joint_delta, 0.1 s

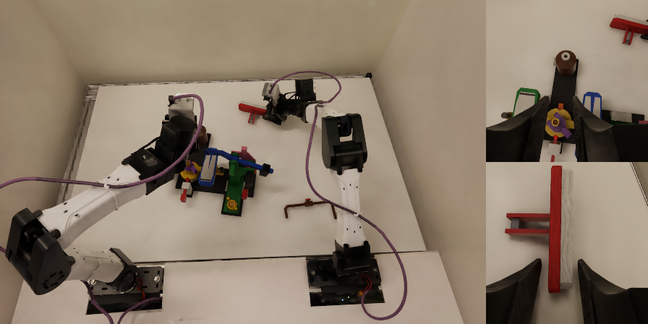R joints 6 143 104 -3 -49 -53, 585 -131 25, 40 80 -44, 91 -30 29, 40. L joints -42 77 60 -13 -36 -16, 348 119 235, 92 -4 -40, -6 -100 -4, 26. Camera -169 -24 945, 51 -1 -86, -4 -100 -1

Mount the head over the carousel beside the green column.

R499502501501501506497 L500500500500500500501
